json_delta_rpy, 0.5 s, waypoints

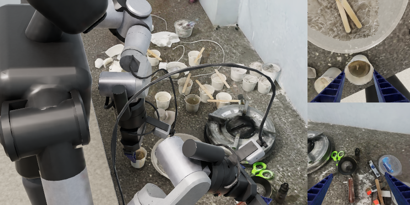R 437 -294 180, 79 13 -60, 18 -98 1, 103. L 202 -20 52, 11 -6 -99, -50 -87 -1, 56. Camera 43 -738 979, 20 69 -70, 96 -28 0

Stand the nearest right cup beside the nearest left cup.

{"right": {"position": {"x": -0.1, "y": 0.1, "z": 0.1}, "rotation": {"roll": 0.0, "pitch": 0.0, "yaw": 0.1}}, "left": {"position": {"x": 0.2, "y": 0.5, "z": -4.8}, "grip": 0.70}}
